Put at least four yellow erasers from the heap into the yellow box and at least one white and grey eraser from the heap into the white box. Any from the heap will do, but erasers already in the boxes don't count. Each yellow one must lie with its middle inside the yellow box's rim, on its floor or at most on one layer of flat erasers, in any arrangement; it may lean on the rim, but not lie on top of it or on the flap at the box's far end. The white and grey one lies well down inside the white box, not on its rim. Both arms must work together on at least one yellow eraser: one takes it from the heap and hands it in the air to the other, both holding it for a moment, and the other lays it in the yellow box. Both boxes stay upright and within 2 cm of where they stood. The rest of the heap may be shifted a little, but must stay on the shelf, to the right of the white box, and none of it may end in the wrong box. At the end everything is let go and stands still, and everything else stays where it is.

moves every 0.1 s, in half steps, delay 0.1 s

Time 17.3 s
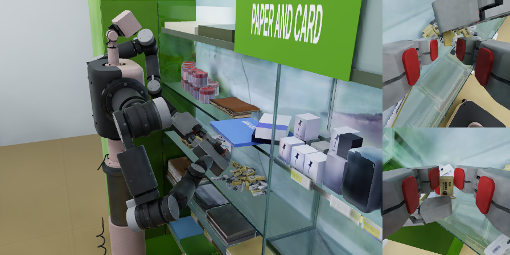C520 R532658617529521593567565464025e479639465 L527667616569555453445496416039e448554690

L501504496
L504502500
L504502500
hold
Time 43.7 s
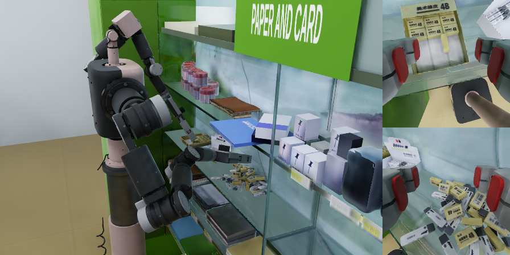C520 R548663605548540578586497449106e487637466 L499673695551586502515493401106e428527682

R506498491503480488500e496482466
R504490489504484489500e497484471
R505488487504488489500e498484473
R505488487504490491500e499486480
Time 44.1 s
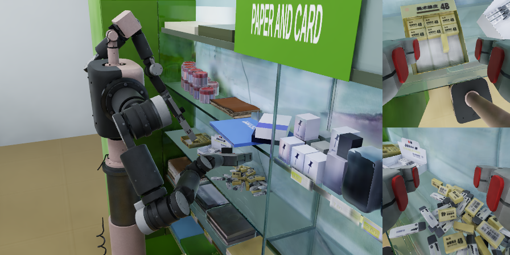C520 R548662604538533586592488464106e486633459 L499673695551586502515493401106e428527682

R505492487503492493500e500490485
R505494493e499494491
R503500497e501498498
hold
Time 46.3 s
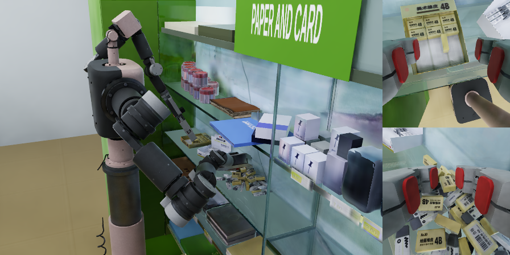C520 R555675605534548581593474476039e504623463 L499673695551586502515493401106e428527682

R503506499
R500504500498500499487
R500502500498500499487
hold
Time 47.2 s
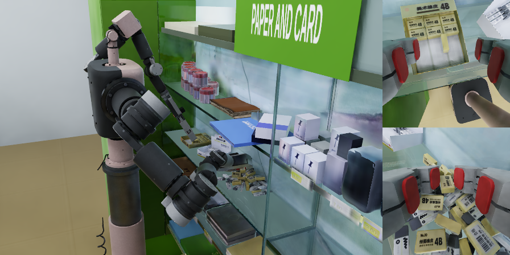C520 R555676605535549580593473476026e504622464 L499673695551586502515493401106e428527682

R496474499503500499500
R497474497506500496500
R496476494509500495500
R494478493510500496500
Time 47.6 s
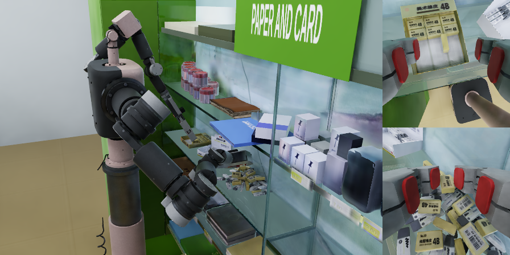C520 R555670605536546582593472475026e503622462 L499673695551586502515493401106e428527682

R494480493510500497500
R495480491510500497500
R498488495507500499500
hold
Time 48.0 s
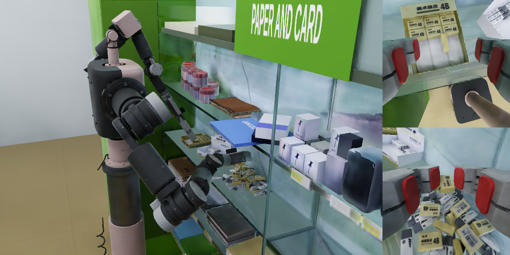C520 R553665603536538585592471474026e497625458 L499673695551586502515493401106e428527682

hold
hold
hold
R490500509503502503500e494508504
R462504524510506519500e481526516
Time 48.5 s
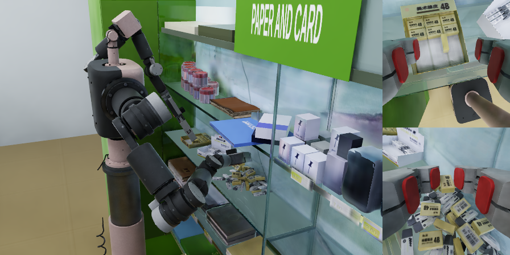C520 R553665604537538585592472473026e495627459 L499673695551586502515493401106e428527682

R432504540518512535500e464544526
R418494549526520547500e447554537
R419484545530526555500e432558542
R433476533531530558500e422552544
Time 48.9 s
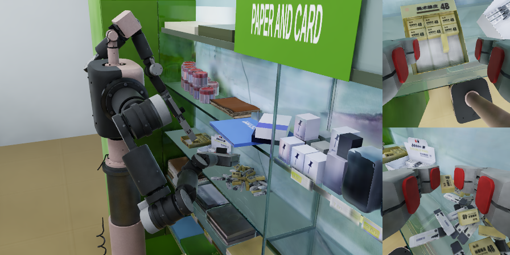C520 R540665612537535586591504459026e487635464 L499673695551586502515493401106e428527682

R452474522530530553500e422542540
R470480510523526544500e432530531
R487488501513518527500e458516520
R493494501506506511500e483506506
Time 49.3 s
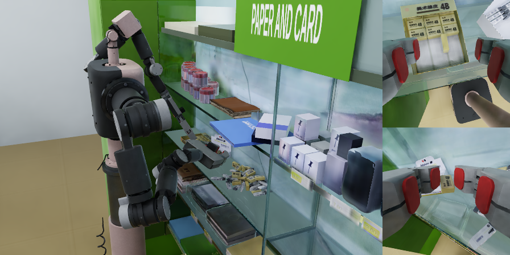C520 R531661615542533584573543447026e473643472 L499673695551586502515493401106e428527682

hold
hold
hold
hold
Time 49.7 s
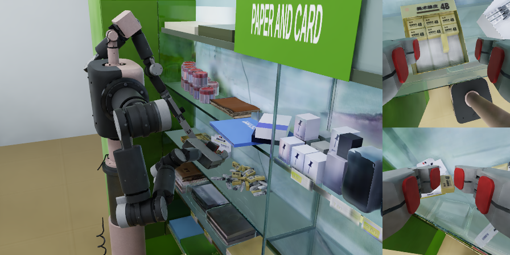C520 R531661615543533584570547446026e471644472 L499673695551586502515493401106e429527682

L506500491503504497500e504502495
L516500465507518492500e507506492
L522498434513532488500e513510490
L526494413517540483500e514514486
L524488406516538481500e516516487
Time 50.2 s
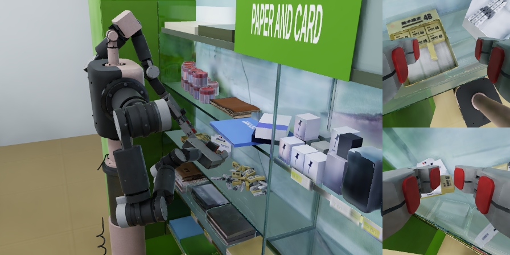C520 R531661615543533584570547446026e471644472 L504671686558581499497501400106e430528680

L515486413513534484500e513512488
L508490443506522490500e507508492
L503496477501508496500e503504497
L498500495
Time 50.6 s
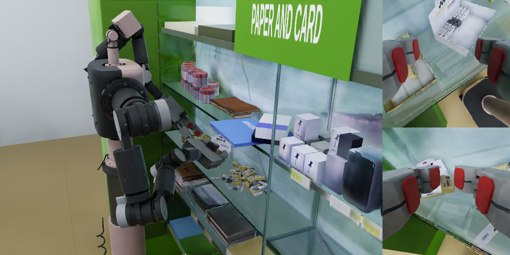C520 R531661615543533584570547446026e471644472 L507669671565575493477510403106e432531678

hold
hold
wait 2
L512502470500506496500e510510497
L537504396499522487500e536534497
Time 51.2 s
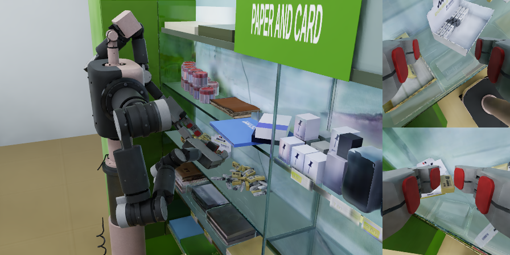C520 R531661615543533584570547446026e471644472 L507669670566575492476511403106e434532678

L551498318494536478500e555562496
L548484282485536473500e561578492
L534472302485528473500e551576490
L515478377490516483500e531552493
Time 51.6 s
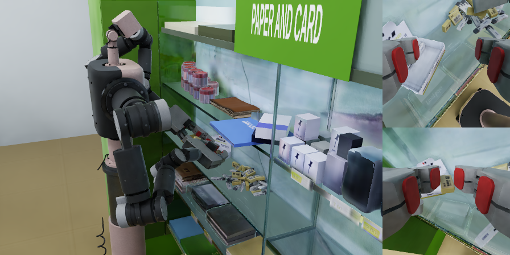C520 R531661615543533584570547446026e471644472 L517667638573563474458512410106e442542677

L501492453493504495500e512520498
L499500493
hold
hold
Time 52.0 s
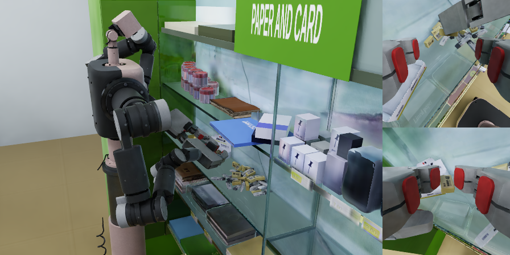C520 R531661615543533584570547446026e471644472 L519664622576556466453511412106e447549676

hold
L510504497509508495460
L516508493514514491460
L510506496509508493492
L508508497509508495500e509518514
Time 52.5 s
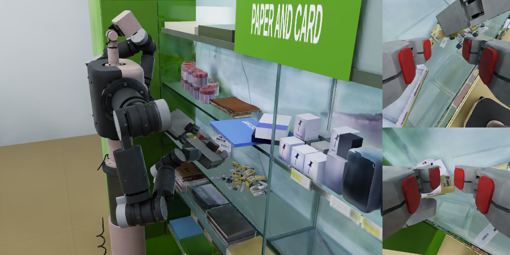C520 R531661615543533584570547446026e471644472 L521665621576555465449518416058e447551675

L511508494511510494508e510520519
L512508496509508493500
L510506496507506494500
L509506495506506496500
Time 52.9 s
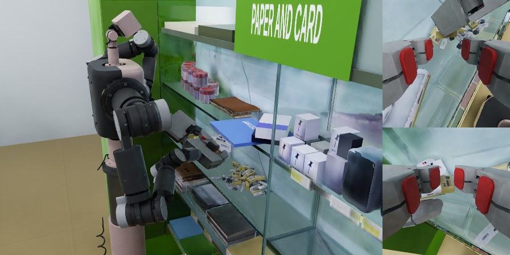C520 R531661615543533584570547446026e471644472 L523666620577553464445527421059e449554676

L509506495505506498500
L509504495503504497500e505512515
L509502495e506514517
L506504496
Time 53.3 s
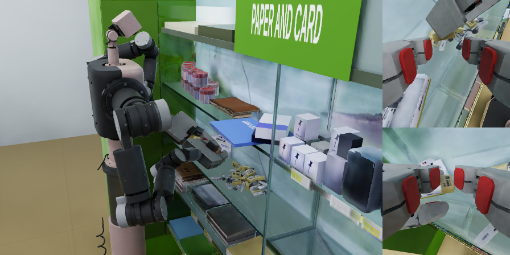C520 R531661615543533584570547446026e471644472 L525667618576553463442531425062e450555677

L506502496
L506502496
L505500498
L505500498503500499500
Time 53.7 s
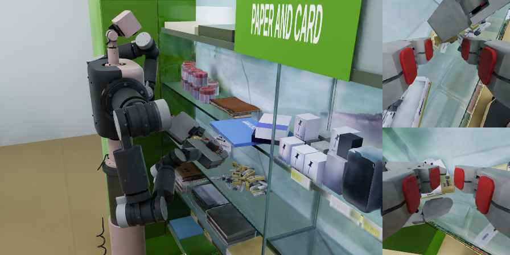C520 R531661615543533584570547446026e471644472 L527667618577552463443531424059e450556677

L505500498e502506512
L503502497e501508518
L503502499
L503500497
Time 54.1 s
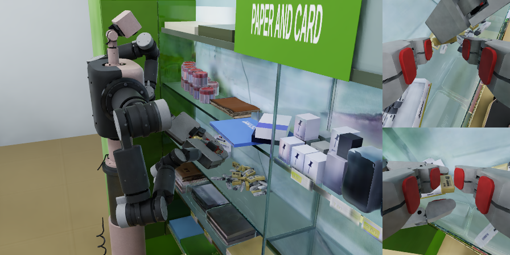C520 R531661615543533584570547446026e471644472 L528668617577552463442532425062e451557678

L503500497
L505500498
L503502497
L503502497
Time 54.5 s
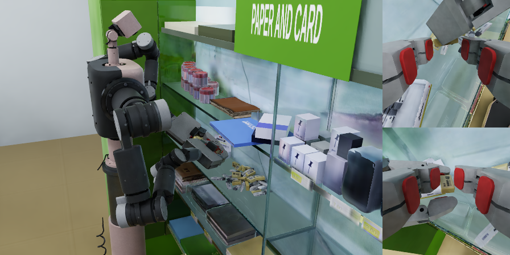C520 R531661615543533584570547446026e471644472 L529668617577552464443532425059e451557678

L503500497
L503500497
L503502497
L503500499
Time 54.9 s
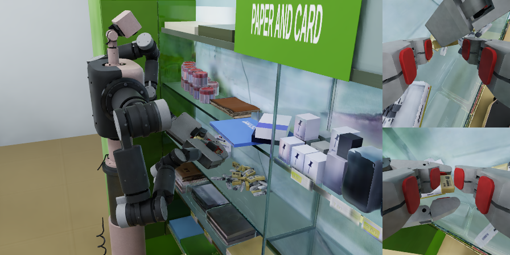C520 R531661615543533584570547446026e471644472 L529668616577552464443532425061e451558678

L502500501500500500480
L500500500500500500481
L500500500500500500506
hold
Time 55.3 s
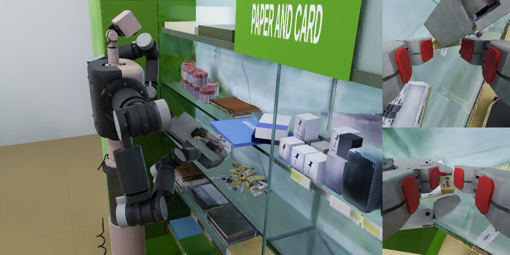C520 R530660616542533585570547447026e471644472 L530668616577552464443532424041e451558678

hold
hold
hold
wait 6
R501500498500500500536
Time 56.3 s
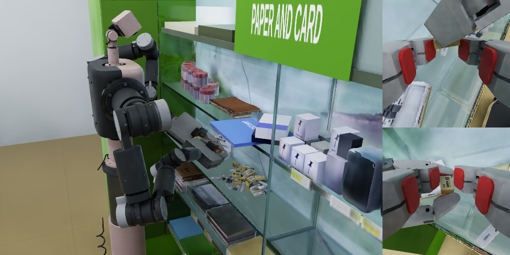C520 R530660616542533584570547447026e471644472 L530668616577552464443532424039e451558678

R501498498500500500536 L499500502
R500500500500500500510
hold
R497492490 L502492512
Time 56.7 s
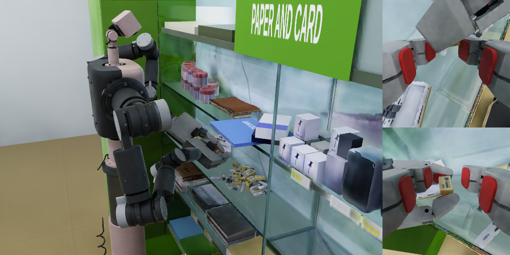C520 R530660615543533584570547446060e471644472 L530668616577552464443532425039e451558678

R497486480 L503486520
R499492487 L503490514
R499492487500500500540 L503490514
R497486480500500500540 L503486520
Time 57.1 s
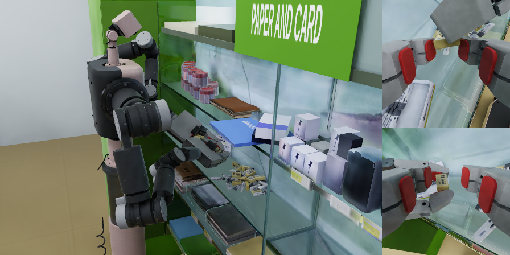C520 R530658613543533584570547446060e471643470 L530667618577553464443532425039e450556680

R499492487500500500518 L503490514
R496490488501500498507 L503492514
R497488480 L503486520
R499492487 L502490516
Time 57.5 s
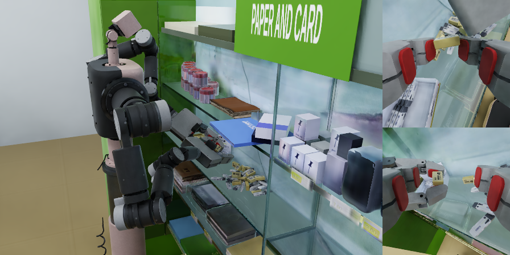C520 R529656609543532584570547446106e470642467 L530664622577553463442532425039e449553682

R500498496 L500496504
hold
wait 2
L495502507499498504500e496492500
L480508522498492510500e488474487
